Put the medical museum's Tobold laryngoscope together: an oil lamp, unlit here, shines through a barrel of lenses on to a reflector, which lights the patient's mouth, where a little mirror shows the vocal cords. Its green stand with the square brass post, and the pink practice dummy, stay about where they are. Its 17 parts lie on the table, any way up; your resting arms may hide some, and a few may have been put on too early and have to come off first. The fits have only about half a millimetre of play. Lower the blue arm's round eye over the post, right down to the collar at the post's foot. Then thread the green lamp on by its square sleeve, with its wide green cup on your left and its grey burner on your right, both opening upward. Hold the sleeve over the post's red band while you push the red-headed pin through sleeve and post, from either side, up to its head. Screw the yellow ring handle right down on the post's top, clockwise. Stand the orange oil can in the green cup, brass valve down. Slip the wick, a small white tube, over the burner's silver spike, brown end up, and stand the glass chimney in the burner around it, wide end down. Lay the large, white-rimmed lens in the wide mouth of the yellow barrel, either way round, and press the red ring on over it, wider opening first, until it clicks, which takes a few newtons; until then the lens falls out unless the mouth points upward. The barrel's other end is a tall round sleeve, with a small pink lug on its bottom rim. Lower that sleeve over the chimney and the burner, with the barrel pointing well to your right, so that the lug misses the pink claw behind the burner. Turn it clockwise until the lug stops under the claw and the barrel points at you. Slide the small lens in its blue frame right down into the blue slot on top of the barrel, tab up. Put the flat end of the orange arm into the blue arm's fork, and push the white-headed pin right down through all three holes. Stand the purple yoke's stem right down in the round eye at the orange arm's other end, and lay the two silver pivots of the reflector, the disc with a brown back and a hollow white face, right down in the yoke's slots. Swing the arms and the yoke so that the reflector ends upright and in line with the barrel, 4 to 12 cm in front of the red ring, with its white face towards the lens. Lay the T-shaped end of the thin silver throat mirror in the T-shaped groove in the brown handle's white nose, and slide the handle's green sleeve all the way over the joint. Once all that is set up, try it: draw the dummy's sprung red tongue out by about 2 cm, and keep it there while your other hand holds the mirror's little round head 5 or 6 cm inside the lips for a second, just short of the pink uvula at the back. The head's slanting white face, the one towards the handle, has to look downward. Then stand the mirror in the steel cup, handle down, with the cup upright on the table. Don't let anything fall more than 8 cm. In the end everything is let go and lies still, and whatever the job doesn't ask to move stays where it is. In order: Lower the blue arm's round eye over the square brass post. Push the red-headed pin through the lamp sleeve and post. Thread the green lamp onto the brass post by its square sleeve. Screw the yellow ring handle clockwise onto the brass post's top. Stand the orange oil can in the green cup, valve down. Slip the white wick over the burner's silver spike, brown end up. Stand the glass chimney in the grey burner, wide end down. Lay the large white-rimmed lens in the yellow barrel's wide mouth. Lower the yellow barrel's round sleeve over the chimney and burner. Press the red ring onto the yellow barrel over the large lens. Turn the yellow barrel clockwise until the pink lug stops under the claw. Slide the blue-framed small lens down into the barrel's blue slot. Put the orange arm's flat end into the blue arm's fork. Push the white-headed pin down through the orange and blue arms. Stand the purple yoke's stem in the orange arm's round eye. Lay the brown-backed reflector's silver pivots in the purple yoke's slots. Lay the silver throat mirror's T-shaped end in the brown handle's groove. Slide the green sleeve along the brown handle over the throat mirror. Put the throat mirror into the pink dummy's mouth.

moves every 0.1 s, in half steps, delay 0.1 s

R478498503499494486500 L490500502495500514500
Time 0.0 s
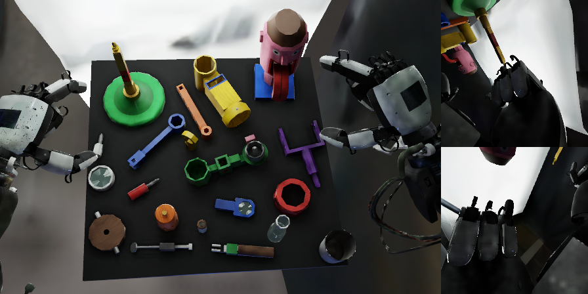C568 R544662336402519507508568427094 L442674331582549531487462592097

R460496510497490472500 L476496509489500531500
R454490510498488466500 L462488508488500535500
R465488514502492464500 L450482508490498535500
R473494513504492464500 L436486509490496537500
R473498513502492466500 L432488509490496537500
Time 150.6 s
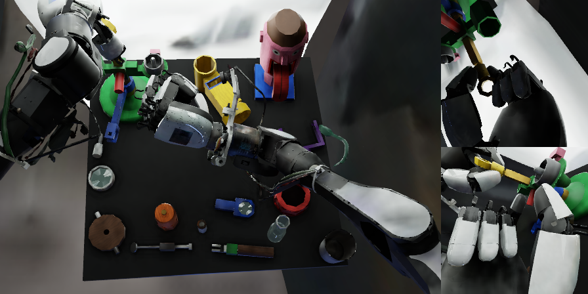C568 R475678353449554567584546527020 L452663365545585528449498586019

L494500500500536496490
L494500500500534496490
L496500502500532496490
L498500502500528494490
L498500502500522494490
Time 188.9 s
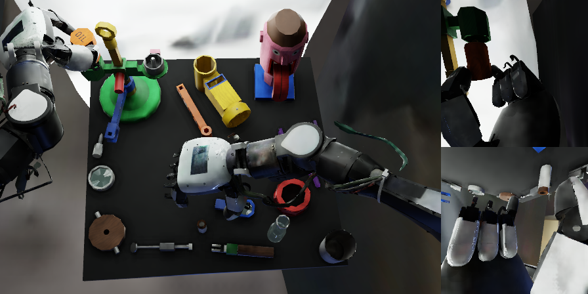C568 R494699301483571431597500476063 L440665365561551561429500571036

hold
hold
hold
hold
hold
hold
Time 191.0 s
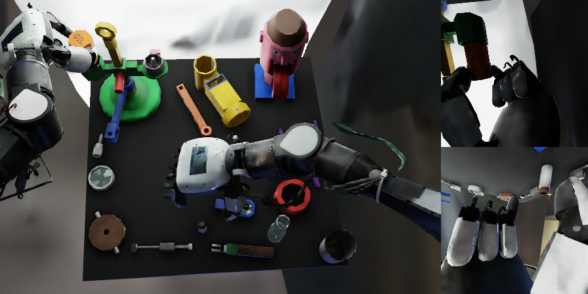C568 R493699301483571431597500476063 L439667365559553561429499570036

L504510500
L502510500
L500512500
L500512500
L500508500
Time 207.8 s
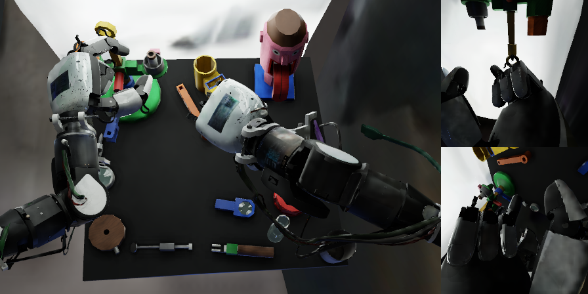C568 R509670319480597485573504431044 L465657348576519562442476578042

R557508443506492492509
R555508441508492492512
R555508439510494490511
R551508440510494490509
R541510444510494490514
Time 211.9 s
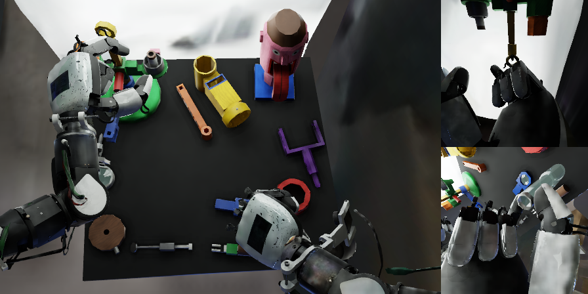C568 R525689290501600499584499446020 L465657348576519562442476578042

hold
hold
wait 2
R500478500
R498458500
R494448506502504504490
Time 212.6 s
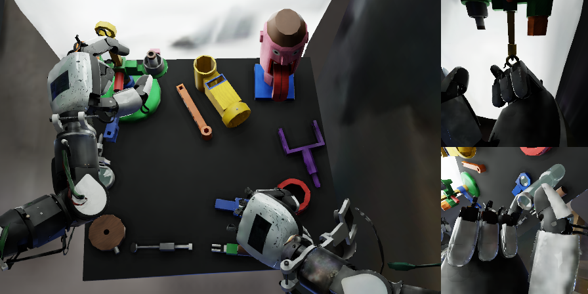C568 R526687290504600499585496447020 L465657348576519562442476578042

R497448512502508506490
R489454533502510502490
R480458553504512502490
R473464559504512502490
R463468560502508500490
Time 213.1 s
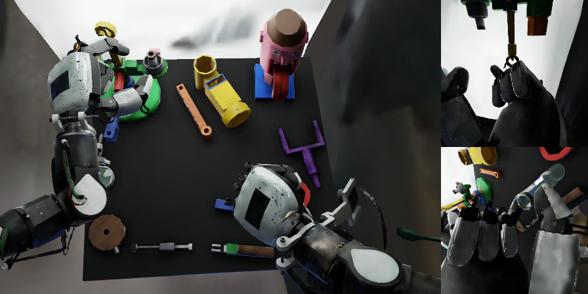C568 R525676298504600502581498441020 L465657348576519562442476578042

R457472562498508500490
R453472564496508500490
R462480540
R458476536498502502490
R454472544494504500490
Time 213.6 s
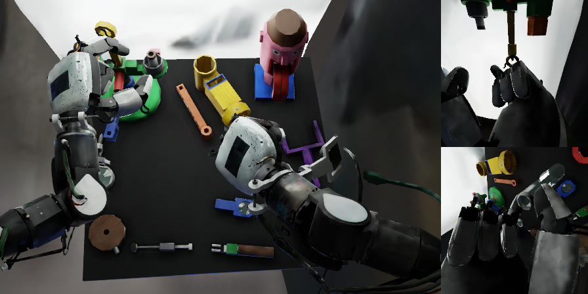C568 R519671312505600499575496434020 L465657348576519562442476578042

R451464558494506500490
R460474536
R448462540494506500490
R437448559490510496490
R424430580492512494490
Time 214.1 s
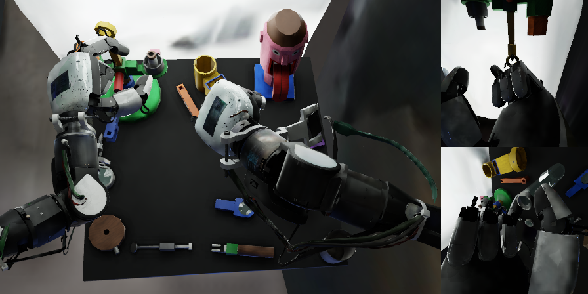C568 R513666321505600492570491429020 L465657348576519562442476578042

R413426576492512494490
R417442564494508496490
R422456556500504498490
R434464553500504496490
R453478530
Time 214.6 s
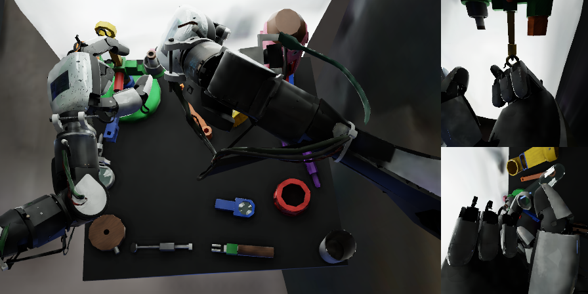C568 R500653340507599486560484422020 L465657348576519562442476578042

R451478530504502500490
R446480541506504502490
R440476555508506502490
R454484534506502500490
R447486528506502500490
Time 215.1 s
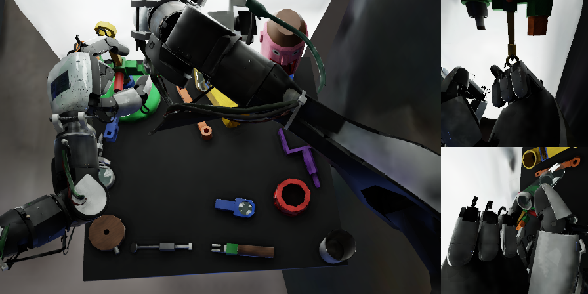C568 R490648353506599487555486417020 L465657348576519562442476578042

R440484535508504502490
R432482541510504502490
R431480531510502504490
R433482519510502504490
R443486515508502502490
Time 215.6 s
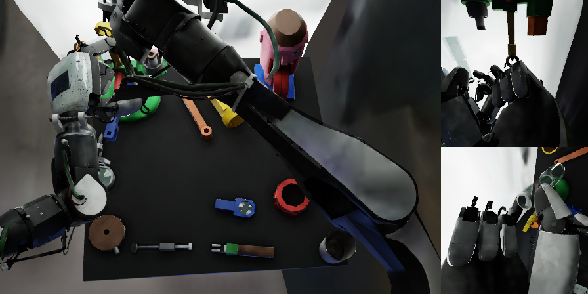C568 R480645362503600492549492414020 L465657348576519562442476578042

R450488510506500502490
R460490506506500502490
R468498503
R474504501504500500490
R478508501
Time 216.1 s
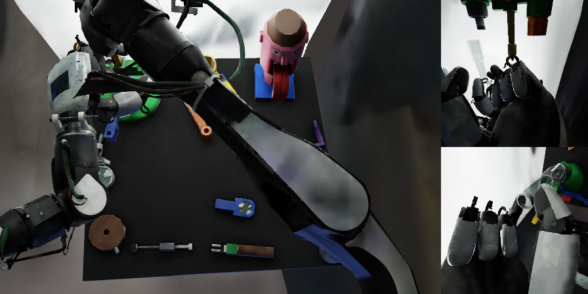C568 R472644365500600496547496412020 L465657348576519562442476578042

R480508503504500500490
R480506503
R480506503504500500490
R486502501
R490500498
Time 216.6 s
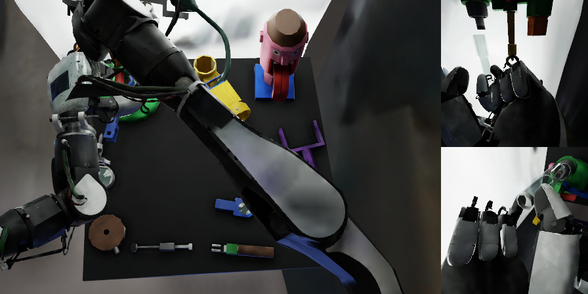C568 R469647366500600497546498411020 L465657348576519562442476578042

R494496498
R496496500
R496496500
R496496500
R496496500
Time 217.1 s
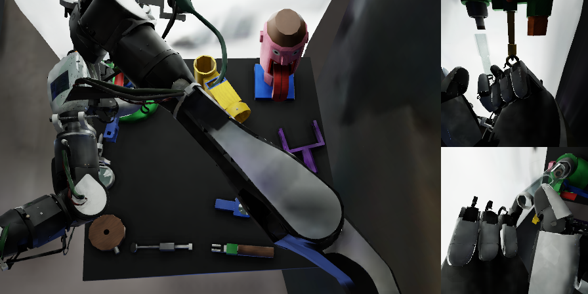C568 R469647365500600497546498411020 L465657348576519562442476578042

hold
hold
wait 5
R498508498498500498490
R496516498494500498490
R496522498
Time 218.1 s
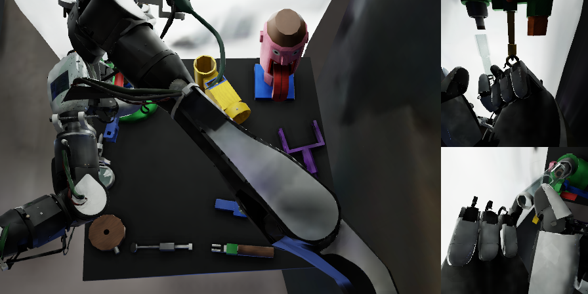C568 R469647366501600497546497411020 L465657348576519562442476578042

R492526494
R496524496
R498522498
R502524498
R500528498
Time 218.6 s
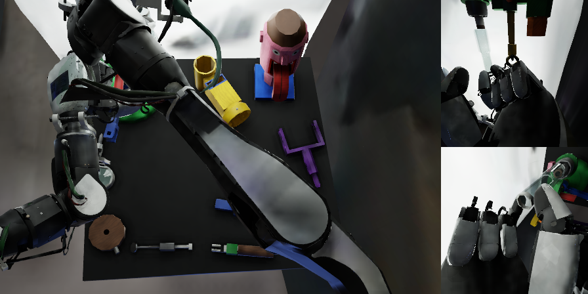C568 R468649366501600497546497411020 L465657348576519562442476578042

R504530498
R504528496
R506528496
R506528496
R504528496
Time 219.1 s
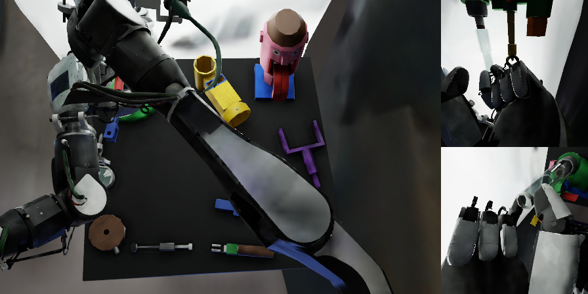C568 R467649366501600498547498412020 L465657348576519562442476578042

R504528496
R502526496
R502524494
R502522494
R502522494
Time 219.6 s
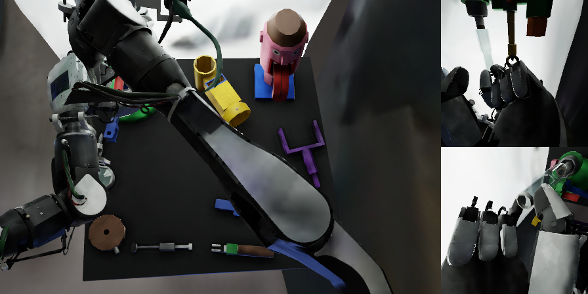C568 R467649367500600499547499412020 L465657348576519562442476578042

R504520494
R502520494
R504520494
R502520494
R502520494
R502520494
R500520492
R500520492
R502508492
R502496492
R502486492
R502478492
R502480494
R500480498
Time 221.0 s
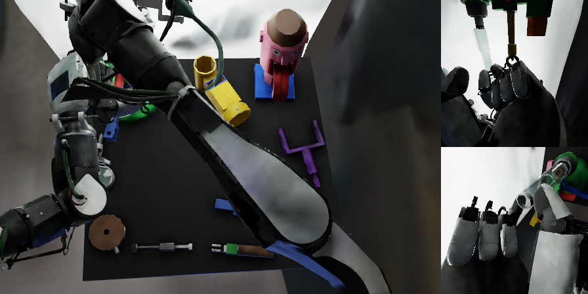C568 R468650365500600495547496412020 L465657348576519562442476578042

R500474502
R500474502
R502474502
R502474502
R502478502
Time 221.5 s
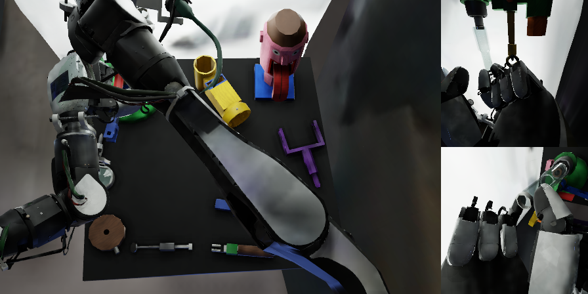C568 R467650365500600495547495412020 L465657348576519562442476578042

R502482502
R502488502
R500494502
R496496502
R496496504
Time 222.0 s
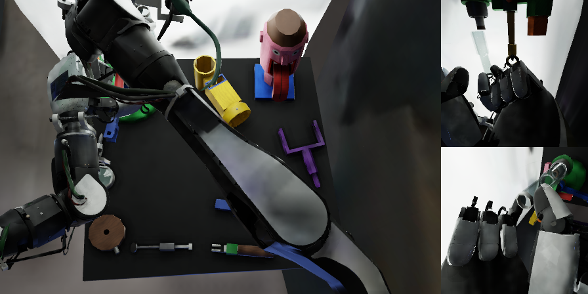C568 R468648365502600495546495411020 L465657348576519562442476578042

R500496504
hold
hold
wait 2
R496502500504500502490
R494506502508500506490
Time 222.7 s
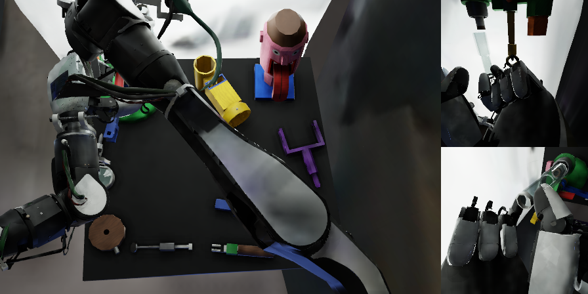C568 R468647365500600496546496411020 L465657348576519562442476578042

R500506504506498502490
R508506506
R512508503
R508506502
R508504502
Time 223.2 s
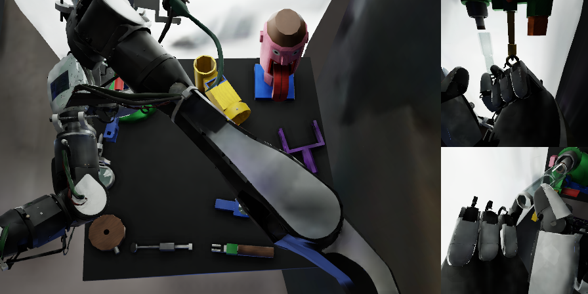C568 R466647365498600499547500412020 L465657348576519562442476578042

R502506500
R502504500
hold
hold
hold
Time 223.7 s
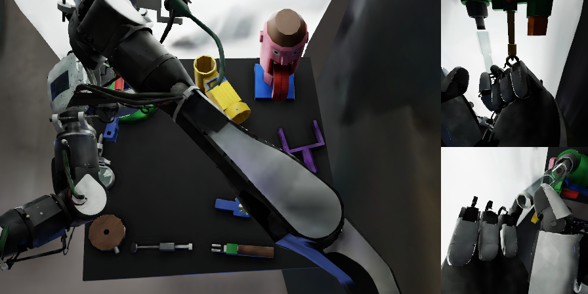C568 R467648365499600499547500411020 L465657348576519562442476578042

hold
R500502500
R502504500
R500508500
R502508502
R502508502
R500508502
R500506502
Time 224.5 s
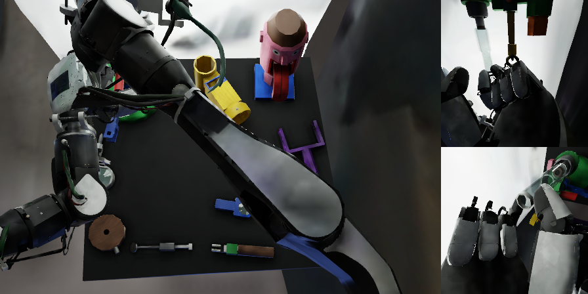C568 R467650365499600498546499411020 L465657348576519562442476578042

hold
hold
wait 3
R500504500
R500510500
R500510500
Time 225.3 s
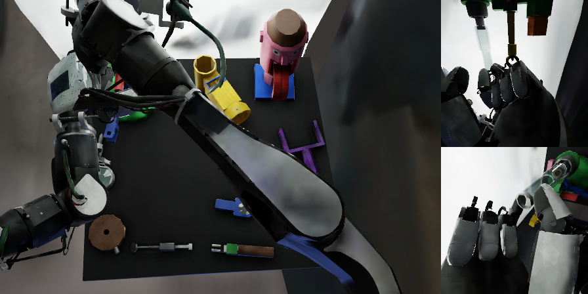C568 R467650365499600499546500411020 L465657348576519562442476578042

R502514500
R502516500
R500512500
R500506500
hold
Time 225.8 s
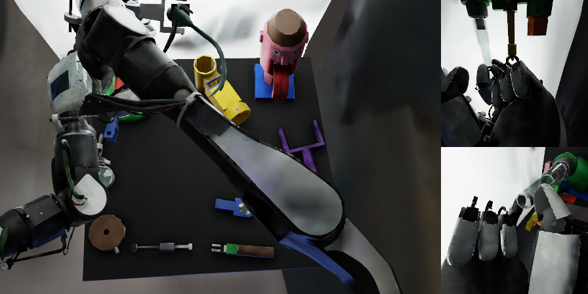C568 R467654365499600499546499411020 L465657348576519562442476578042

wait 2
R500502500
R500506500
R500510500
R500512502
R502510502
R500504500
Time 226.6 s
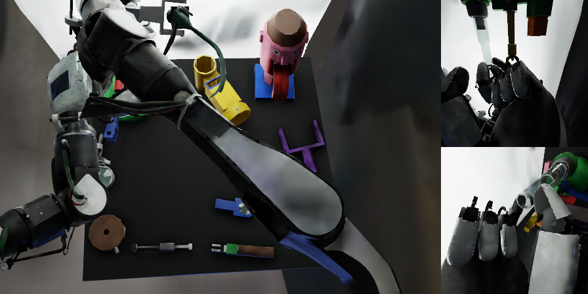C568 R467655365499600499547500412020 L465657348576519562442476578043

hold
hold
hold
R498506498
R500512500
R500512500
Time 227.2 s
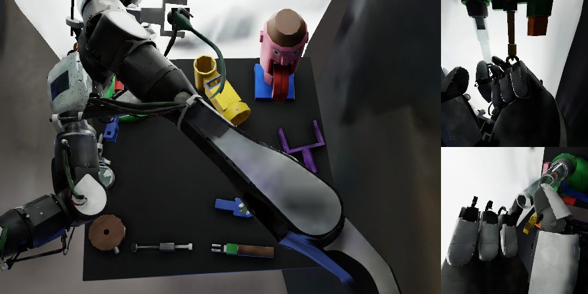C568 R467656365499600499546500411020 L465657348576519562442476578043

R500514500
R500516500
R500512500
R500506500
hold
